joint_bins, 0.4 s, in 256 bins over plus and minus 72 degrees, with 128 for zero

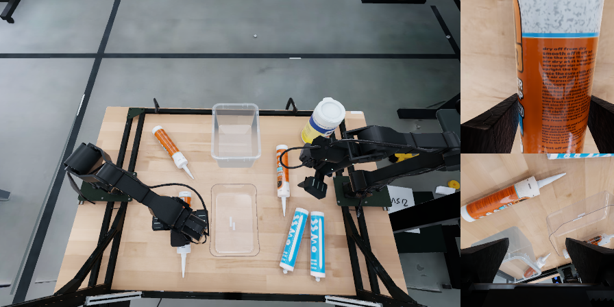R joints 2 65 68 -69 1 25, -4 -217 219, -1 41 -91, -92 35 17, 79. L joints -26 104 65 -52 -1 59, -136 186 39, 0 1 -100, -7 100 1, 47. Camera -243 14 920, 40 1 -92, 2 -100 0

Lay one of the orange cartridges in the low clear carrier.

128 128 128 128 128 128 254 139 132 165 101 118 143 80
